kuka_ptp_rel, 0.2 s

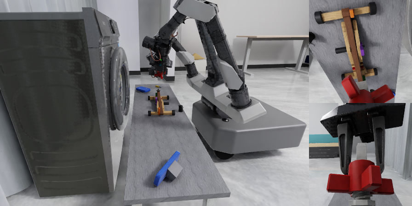R joints 37 117 -40 -67 47 -31, 292 27 534, 5 98 -17, 100 -5 0, 19. L joints -35 96 -72 26 -22 -108, 294 69 574, -3 -62 -78, 97 -21 13, 28. Camera 451 1023 770, -12 -92 -37, -99 13 -1

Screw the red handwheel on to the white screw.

R: GRIP(0.0)
L: PTP_REL {A1 0.18, A2 0.23, A3 -0.41, A4 0.19, A5 -0.17, A6 20.07}
L: GRIP(0.0)
